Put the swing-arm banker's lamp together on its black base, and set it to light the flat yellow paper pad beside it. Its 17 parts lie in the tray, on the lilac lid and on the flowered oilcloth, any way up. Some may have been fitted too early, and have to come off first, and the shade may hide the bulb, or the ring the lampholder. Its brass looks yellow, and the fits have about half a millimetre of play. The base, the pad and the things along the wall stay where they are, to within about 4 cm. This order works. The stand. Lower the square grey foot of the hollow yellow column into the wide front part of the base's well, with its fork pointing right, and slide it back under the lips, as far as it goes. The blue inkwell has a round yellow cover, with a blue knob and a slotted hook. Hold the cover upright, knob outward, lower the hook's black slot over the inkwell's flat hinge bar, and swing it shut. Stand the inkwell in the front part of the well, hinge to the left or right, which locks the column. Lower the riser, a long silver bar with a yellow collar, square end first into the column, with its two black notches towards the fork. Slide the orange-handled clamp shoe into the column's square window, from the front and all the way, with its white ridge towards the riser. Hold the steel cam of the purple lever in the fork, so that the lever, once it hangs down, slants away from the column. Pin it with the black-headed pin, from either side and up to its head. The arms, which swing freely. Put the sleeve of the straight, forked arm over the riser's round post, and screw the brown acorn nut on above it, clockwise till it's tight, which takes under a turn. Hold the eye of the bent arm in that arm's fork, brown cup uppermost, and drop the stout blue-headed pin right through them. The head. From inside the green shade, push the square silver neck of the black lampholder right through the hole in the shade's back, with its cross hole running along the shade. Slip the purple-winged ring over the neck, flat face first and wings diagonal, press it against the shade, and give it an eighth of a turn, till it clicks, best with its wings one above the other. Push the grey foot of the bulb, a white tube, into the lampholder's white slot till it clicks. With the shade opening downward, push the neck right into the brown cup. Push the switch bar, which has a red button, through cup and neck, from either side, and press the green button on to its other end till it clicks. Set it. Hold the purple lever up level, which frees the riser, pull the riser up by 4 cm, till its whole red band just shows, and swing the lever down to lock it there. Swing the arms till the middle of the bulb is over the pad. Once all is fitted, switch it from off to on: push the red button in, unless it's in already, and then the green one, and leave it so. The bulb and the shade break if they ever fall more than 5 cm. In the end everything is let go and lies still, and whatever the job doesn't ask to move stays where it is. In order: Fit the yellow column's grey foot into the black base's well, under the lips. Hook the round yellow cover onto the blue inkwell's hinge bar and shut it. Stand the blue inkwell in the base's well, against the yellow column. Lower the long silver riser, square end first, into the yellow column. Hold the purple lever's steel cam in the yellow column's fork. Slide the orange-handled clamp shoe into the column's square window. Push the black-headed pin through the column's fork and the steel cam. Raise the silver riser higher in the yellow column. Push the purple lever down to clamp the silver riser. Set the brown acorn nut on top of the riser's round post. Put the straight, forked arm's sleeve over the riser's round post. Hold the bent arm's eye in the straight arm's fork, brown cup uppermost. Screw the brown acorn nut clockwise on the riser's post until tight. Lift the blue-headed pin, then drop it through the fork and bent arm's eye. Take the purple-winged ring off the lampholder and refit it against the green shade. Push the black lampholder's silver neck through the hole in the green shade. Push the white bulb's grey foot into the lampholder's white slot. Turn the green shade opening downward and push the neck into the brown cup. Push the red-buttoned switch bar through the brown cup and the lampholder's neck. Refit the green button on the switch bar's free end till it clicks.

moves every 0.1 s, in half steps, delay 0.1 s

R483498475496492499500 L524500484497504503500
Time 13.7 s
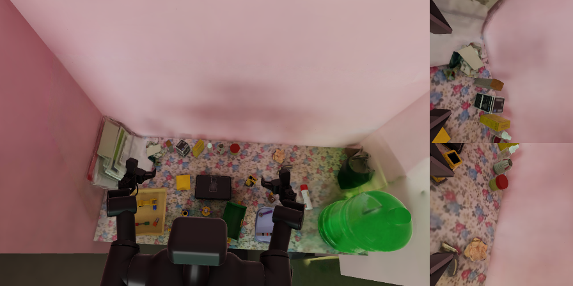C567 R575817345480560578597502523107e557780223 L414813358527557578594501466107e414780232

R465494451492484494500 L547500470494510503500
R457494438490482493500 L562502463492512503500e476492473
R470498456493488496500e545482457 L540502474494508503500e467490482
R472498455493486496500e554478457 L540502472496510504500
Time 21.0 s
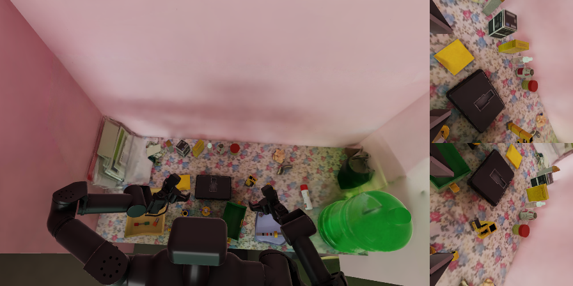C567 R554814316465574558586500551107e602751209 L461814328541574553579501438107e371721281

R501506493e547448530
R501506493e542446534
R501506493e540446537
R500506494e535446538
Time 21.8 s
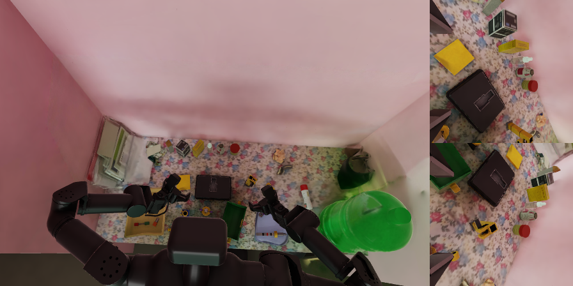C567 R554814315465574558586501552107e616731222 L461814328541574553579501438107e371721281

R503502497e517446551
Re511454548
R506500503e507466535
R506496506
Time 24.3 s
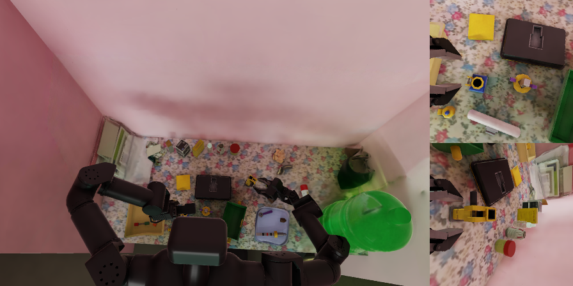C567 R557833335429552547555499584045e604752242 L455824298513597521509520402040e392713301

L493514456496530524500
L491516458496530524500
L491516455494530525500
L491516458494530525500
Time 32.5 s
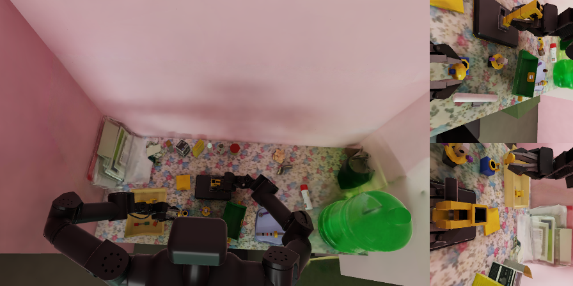C567 R498833333414550506507500600024e581764264 L455829295580560495494499400026e369728274

L506502508499502467490
L504504501499502479490
L503512500499502487490
L504512501500502489490
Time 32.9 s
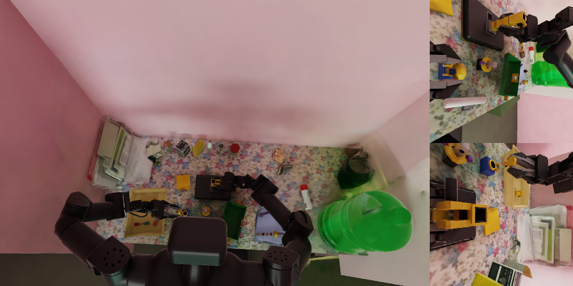C567 R498833333414550506507500600024e581763264 L456829297589546494494500400026e373736276

L504514501500502489490
L504514499499502490490
L503510497497502494490
L503504497
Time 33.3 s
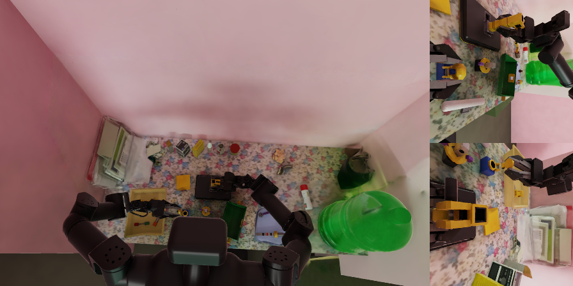C567 R498833333414550506507500600024e581763264 L456831297591541493493500400026e376741277

hold
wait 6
R499504499
R499508499
R499510499
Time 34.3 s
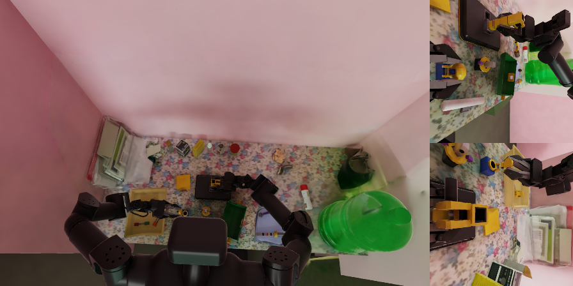C567 R497833333414550506506499600024e581764264 L456832297591540493492499400026e377742277

R500510497501502499490
R499510496
R500512494
R501516496
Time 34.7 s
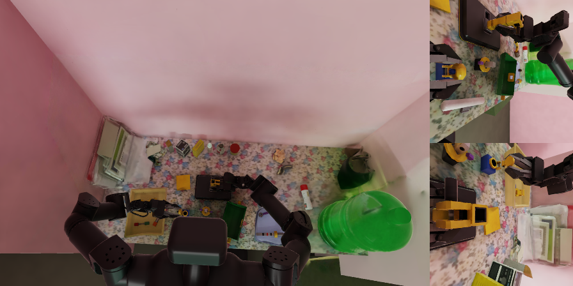C567 R497834333414551507507498600024e580764264 L456832297591540493492499400026e377742277

R499518496
R499518496
R500518497
R500514503
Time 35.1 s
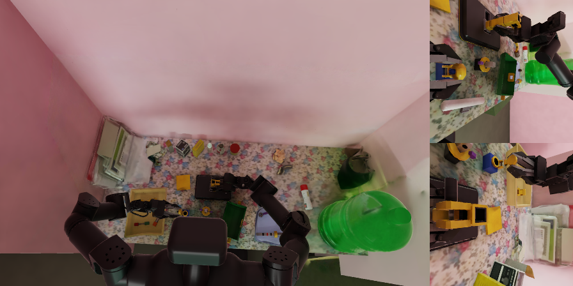C567 R497836333414550507507498600024e578765265 L456832297591540493492499400027e377742277

R500508506
R501504513
R501500518
R501500524
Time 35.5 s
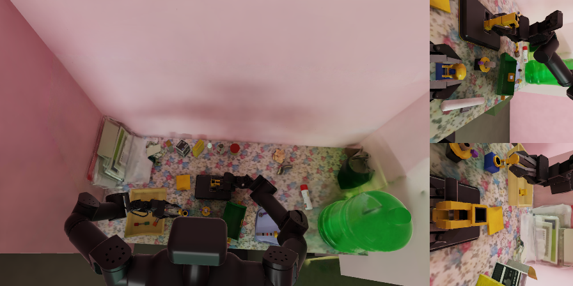C567 R497837334414551506506499600024e576765266 L456832297591540493492499400027e377742277

R503500528
R503500528
R503500525
R503500520
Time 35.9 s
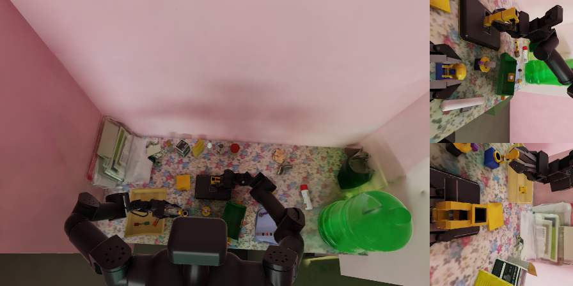C567 R498837338414551506506499600024e573765269 L456832297591540493492499400027e377742277

R501500518
R503500520
R503500520
R503500520
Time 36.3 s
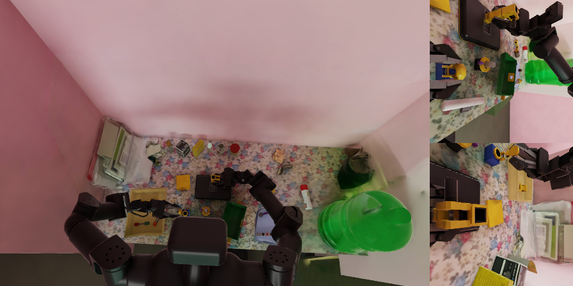C567 R498837340414551506506499600024e571765271 L456832297591540493492499400027e377742277

R503500520
R501500516
R501500510
R501500507
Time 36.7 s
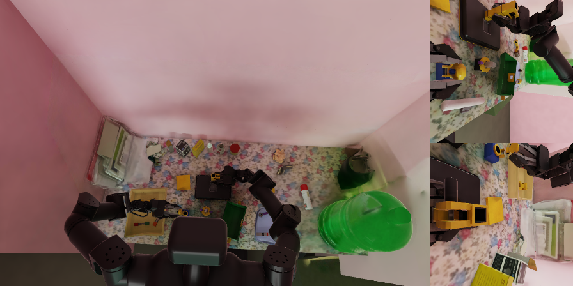C567 R498837342414551506506499600024e569764272 L456832297591540493492499400027e377742277

R501500507
R501500507
R501500507
R501500504
R501500504
R501500504 L500504500501498501490
R501500504 L500508500
R501500504 L500508497
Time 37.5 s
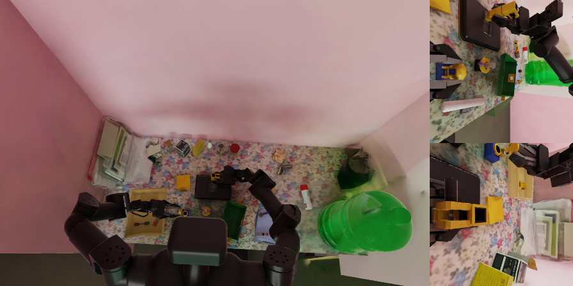C567 R498837342414551506506499600024e569764272 L456832297591540493493500400027e377742277

R501500504 L500508497
R501500504 L500506500
R501500504 L499506499
R501500504 L499506499
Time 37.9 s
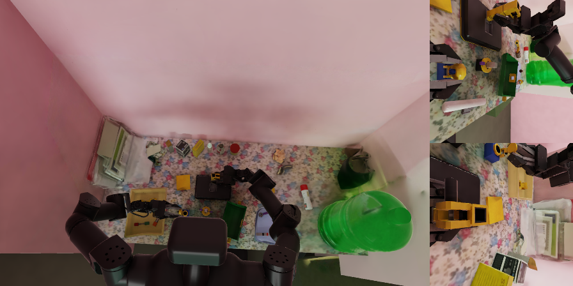C567 R498837342414551506506499600024e569764272 L456833297591540494493500400027e378743277

R501500504 L499506499
R501500504 L500506500
R501500504 L500506500
R501500504 L500508500
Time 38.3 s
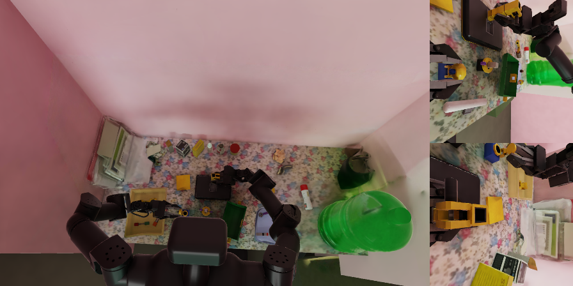C567 R498837342414551506506499600024e569764272 L456834297591541494493500400027e378743277

R501500504 L499508499
R501500504 L500508497
R501500504 L500508497
R501500504 L500506500
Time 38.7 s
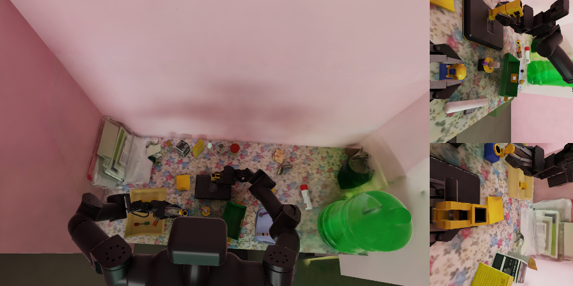C567 R498837342414551506506499600024e569764272 L456835297591541493493500400027e379745277

R501500504
R501500504
R501500504
R501500504
R501500504
R501500504
R501500504
R503500506 L501500499501500516490
R503500506500500500490 L503500497503500531490
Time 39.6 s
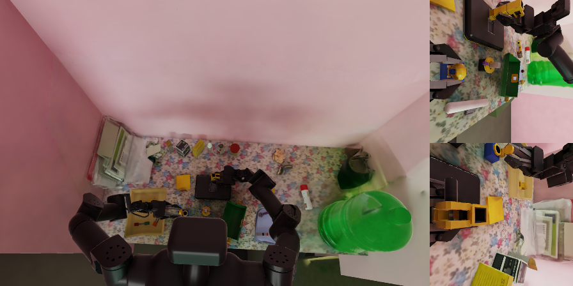C567 R498837342414551506506499600024e569764272 L457836297591542494493500400027e379744277

R501500507 L500498500504500538490
R500500500 L500500500500500500490
R500500500 L500500500500500500490
L494514492500500511490
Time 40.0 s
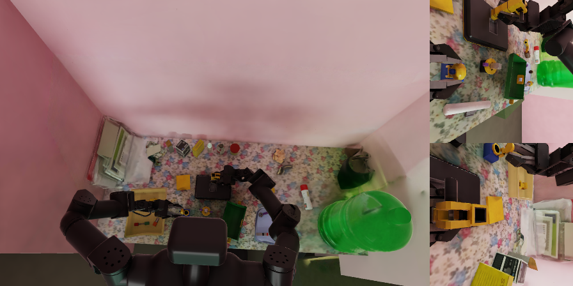C567 R498837343414551506506499600024e569764273 L458836297585552495494500400027e375736279

L499500496501502507490
L496502499
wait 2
L497502500500500506490
L499502499500500511490
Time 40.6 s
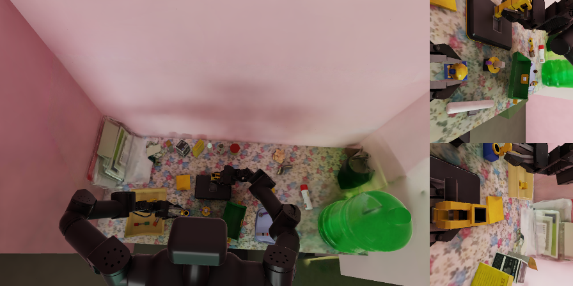C567 R498837343414551506506499600024e569764272 L458836297583555495493500400027e375735279

L497500500500500514490
L497500500501500516490
L497500500501500516490
L497500500501500516490
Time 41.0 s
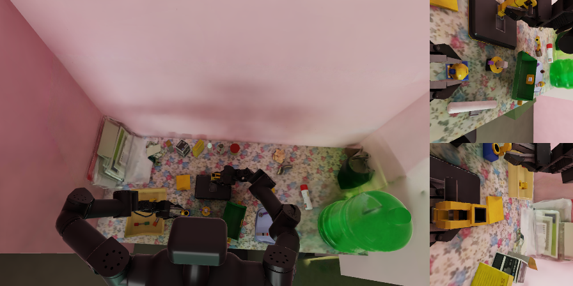C567 R498837343414551506506499600024e569764272 L459836297578563495493500400027e374732280

L497500500501500516490
L497500500501500516490
L499500499501500516490
L500500500501500516490
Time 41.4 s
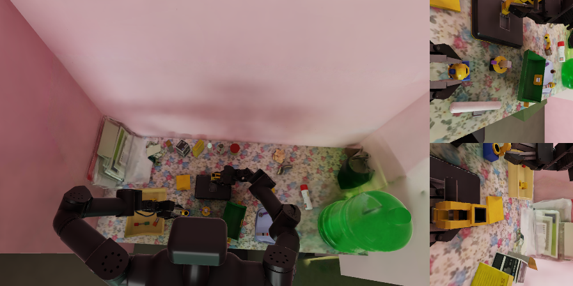C567 R498837343414551506506499600024e569764272 L459836297571571496493500400027e373728281

L500500500501500516490
L500500500500500517490
L500500500500500517490
L500500500501500516490
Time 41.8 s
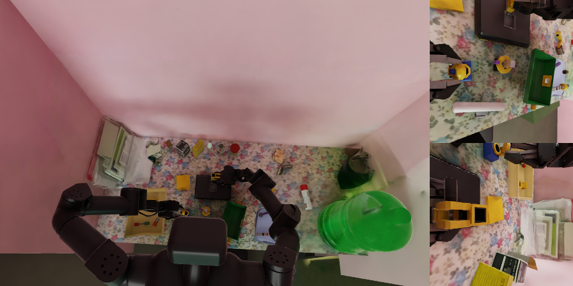C567 R498837343414551506506499600024e569764272 L459836297561579496494500400027e374725283

L501500499501500516490
L501500499500502517490
L503500500501502518490
L503500500503500517490
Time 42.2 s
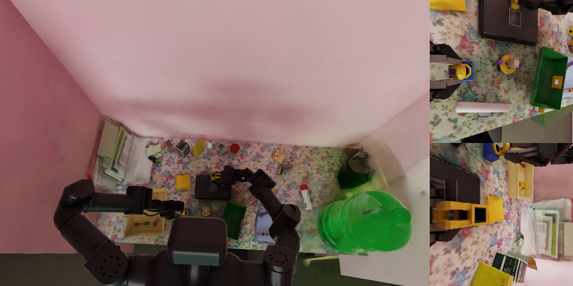C567 R498837343414551506506499600024e569764272 L459836297553585497494500400027e376723286

L503500500503500517490
L503500500501502518490
L503500500501502518490
L503500500501502518490
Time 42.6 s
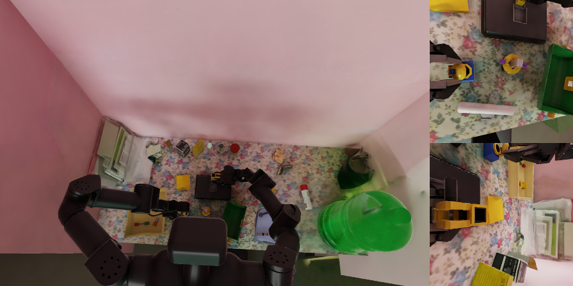C567 R498837343414551506506499600024e569764272 L459836297541591498494500400027e380722291

L504500499501502518490
L506500500501502518490
L506500500500500520490
L504500499500500520490
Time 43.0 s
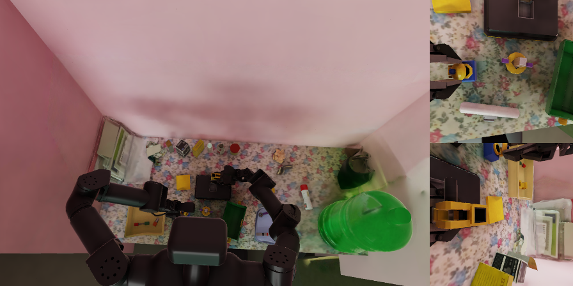C567 R498837343414551506506499600024e569764272 L459836297528596498494500400027e386722296

L506500500501502510490
L506500500
hold
hold
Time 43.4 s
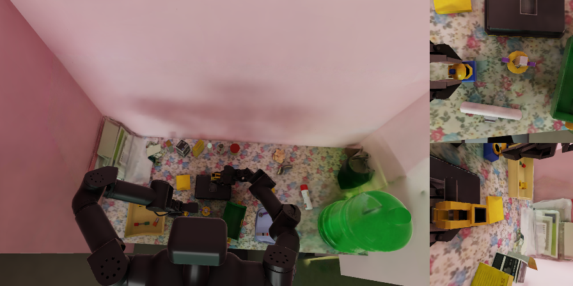C567 R498837343414551506506499600024e570764272 L460836297522598499494500400027e390723299

R527494490499498496524 L500500500500500500514
R557488480500498492524 L500500500500500500512
R576486474500498489521 L499500499500500500510
R549496479497498492506
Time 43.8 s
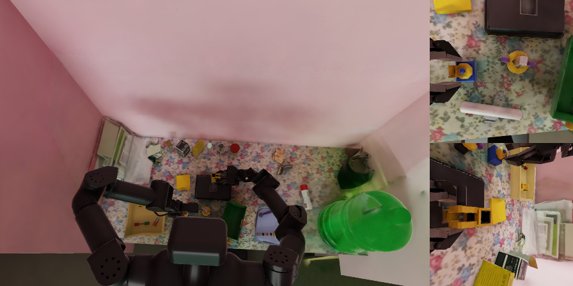C567 R504835341416554506506498600044e576762270 L460836297522598499494500400036e390723299

R545496477497498492500 L496484499500498500500
R557492472499498490500 L493466499500496500500
R576492472499498487500 L493456504500494500500
R549496479497498492500 L496468507
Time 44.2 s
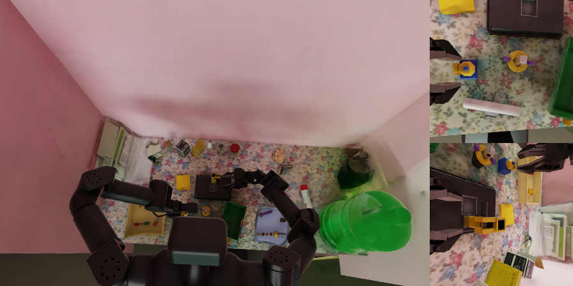C567 R515833337419559505505499600047e586759265 L459833296522598498496499400037e389721298

R547496473499498490500 L499486504503486500520
R555494462499498487500 L499494499501478501520
R572494459500498483500 L501498493497476500514
R547498470500498489500 L501498496499484499500
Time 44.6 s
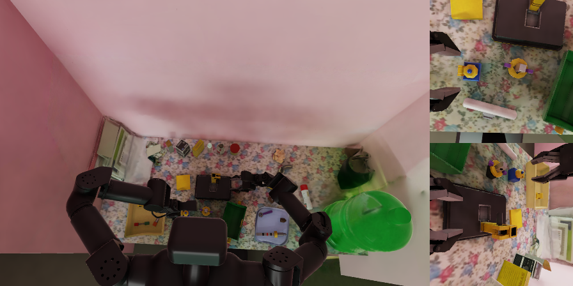C567 R526831332424565504504498600047e595754261 L459829296521598501507500400054e387720297

R542498466500496489500 L500500497500482500500
R548498452500496483500 L503500494500476500500
R562498446501498479500 L503502494499476501500
R540500460500498486500 L503502497497484500500
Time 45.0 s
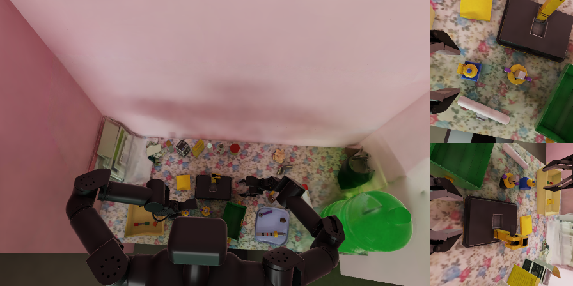C567 R537829324432573505503496600047e604746254 L459829295520598504523500403056e385723295

R537502458501496484500 L504502499500484500500
R541502445504494479500 L501502499500476500500
R551500435504496476500 L501502493499474499500
R532500453501498484500 L500502497500482500500
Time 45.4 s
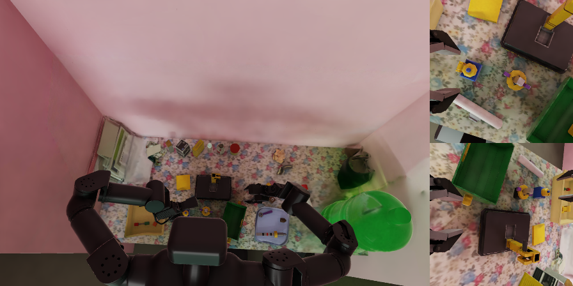C567 R544829315442581506500493600047e611739248 L460830294519598507537500407056e385726294

R532502450500496483500 L501502496500484500500
R538502442503496477500 L503502497500478500500
R545502432504496476500 L503502494499474499500
R530502450501496484500 L501502496499482499500
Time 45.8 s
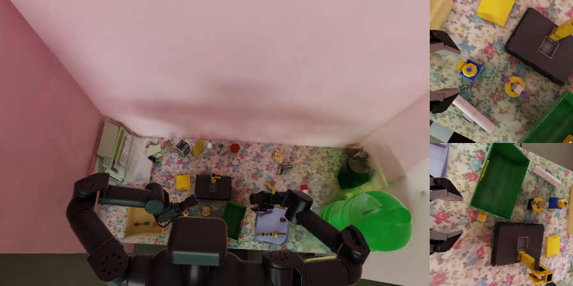C567 R551829305453588508497490599047e615731242 L460830294518598510550500413056e384728292

R534502452499498487500 L500502494499484501500
R542502446500498486500 L501502496499478501500
R551504435499498482500 L503502494499474499500
R535502453499498487500 L500502497500482500500
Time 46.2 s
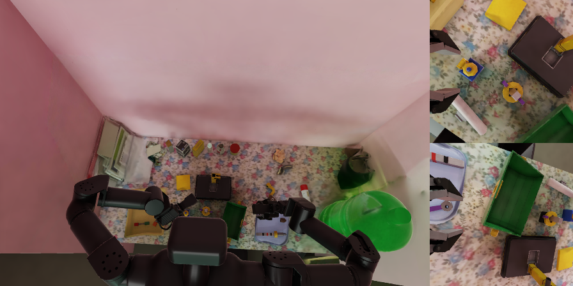C567 R557829297460591508495489599047e618725237 L460830293516598512560500420056e383730291

R535502456497500492500 L500502494500484500500
R548504449496502493500 L503500494499478499500
R556506438494502492500 L503502492497474500500
R540504457496502493500 L501502496500484500500
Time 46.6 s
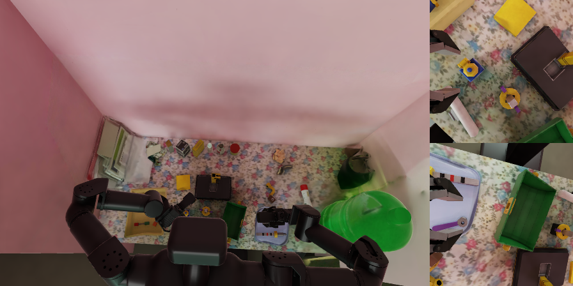C567 R567829287466594507495491599047e620717233 L461831292513598514573500432056e382732289

R540504457493502496500 L503500494500484500500
R549504453492504497500 L503500494500478500500
R564508445490506499500 L503502492499476499500
R545506460493504499500 L500502492497482500500
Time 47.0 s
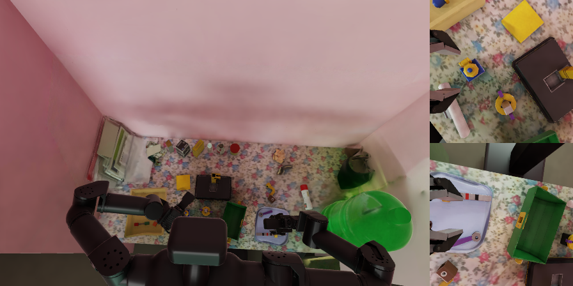C567 R573829280467594504497494600047e620711230 L461831292511598516580500440056e381734287

R540514466493504496500 L501500493497482500500
R531518469493504499500 L503500494500478500500
R532520467493504499500 L501502493500480500500
R528516472 L500502492499484499500
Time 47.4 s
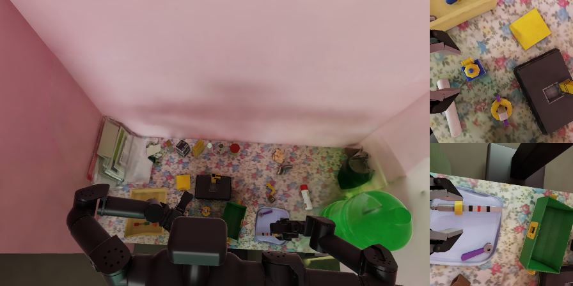C567 R580831274467594502499498600047e621709229 L461831291509598517588500452056e381737285

R518510482 L501500496499490499500
R511506489 L501500493499480501500
R507502496 L503500494499466501500
R507502496 L506504486499462499500
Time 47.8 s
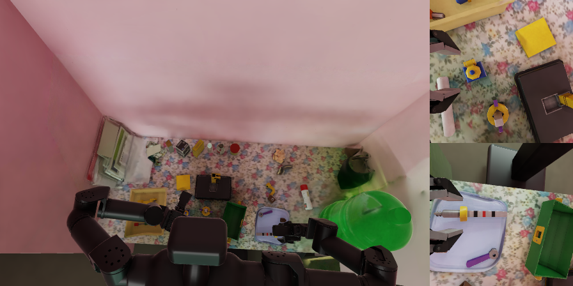C567 R582833271467594501500499600047e621708229 L461831291506598518594501465056e381739283

R507502496 L507504484499460499500
R507502496 L506508486497472500500
R506502494 L507512490497484500500e511512503
R506502494 L503514497500486500500
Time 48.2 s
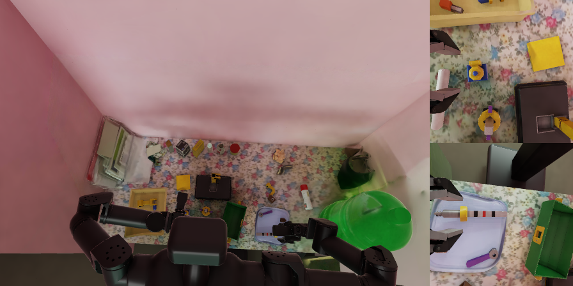C567 R582833271467594501500499600047e621708229 L462833289502598518599501488056e382744281

R504502496 L501514499500486500500
R503500497 L501512499500490500500
R504500499 L501506499
R503500497
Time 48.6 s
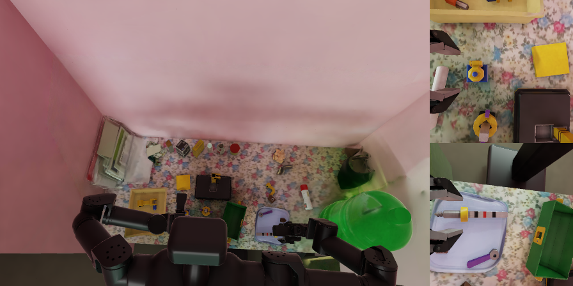C567 R582833271467595501500499600047e621708229 L462835288500598518600501496056e383746281

hold
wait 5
R499522499497500500500 L500522506
R497538500 L503540508
R493542501497502500500 L504542507
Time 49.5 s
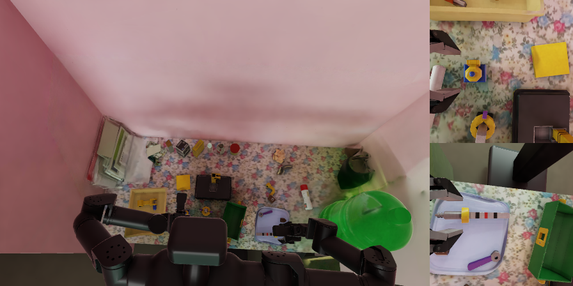C567 R582835271468595500500500600047e620710229 L463838290500598518600500496056e384747281

R494532500 L504532501497500500500
R492526500 L501524501
R494524500 L500518500
R494520500 L501514499
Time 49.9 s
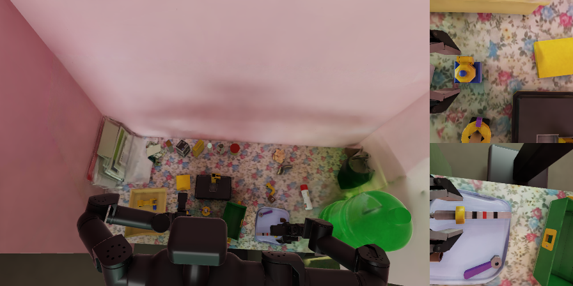C567 R581841271468595499501501600047e620716230 L463843291500598518600500497056e387749281

R494518500 L501512496
R494516500 L501512496
R494514500 L500508497499502499460
R494514500 L500504497499502499460
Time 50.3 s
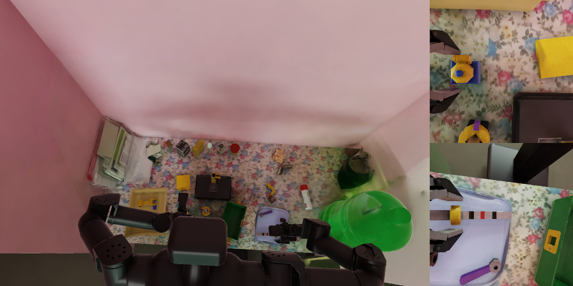C567 R580844271468595499501501600047e620719231 L463846291500598517600500497051e387750281

R496514501 L497502497499500501460
R497508500500500500460 L497500497499500501466
R499504501500500500460 L499500499500500500465
R499502501500500500464 L499500499500500500465
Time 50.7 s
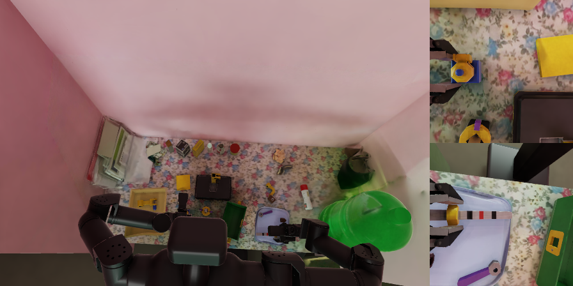C567 R580846271468595499501501600032e619720231 L463846291501599517600500496036e387750281

R497502500500500500469
R497502500500500500468
R497502500500500500468
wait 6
R499466501 L500480500
R499432501 L500458500
